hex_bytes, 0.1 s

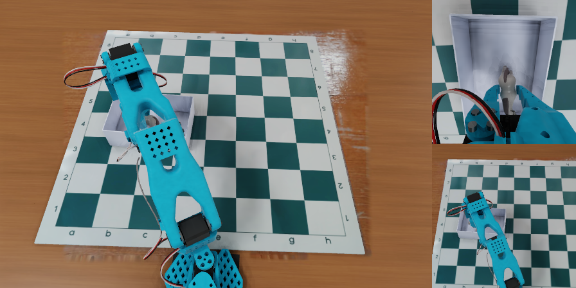R -121 437 334, 0 100 3, -7 3 -100, 20. Camera 476, 1 84 54, 100 -2 0

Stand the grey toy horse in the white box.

7FF8067FC800800800B79
